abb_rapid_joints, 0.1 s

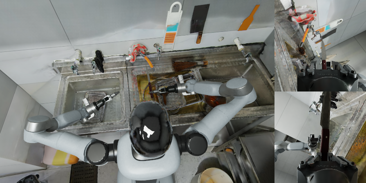R joints -131 -38 55 97 127 -14 -60, 425 -91 287, 5 98 -18, 46 -19 -87, 17. L joints 152 21 -64 -98 -137 -4 68, 448 142 293, 41 -89 19, -47 -3 88, 44. Camera -164 44 1263, 53 -4 -85, -10 -99 -2
T_ROB_R: MoveAbsJ [-130.8,-38.2,54.6,96.9,127.2,-13.5,-59.7], vmax, fine, tool0;
T_ROB_R: g_MoveTo 16.6;
T_ROB_L: MoveAbsJ [151.9,20.9,-63.6,-97.7,-136.6,-4.0,67.5], vmax, fine, tool0;
T_ROB_L: g_MoveTo 44.3;

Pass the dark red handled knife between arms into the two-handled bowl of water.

T_ROB_R: MoveAbsJ [-125.4,-34.2,50.8,97.2,124.4,-16.9,-59.0], vmax, fine, tool0;
T_ROB_R: g_MoveTo 0.0;
T_ROB_L: g_MoveTo 44.5;
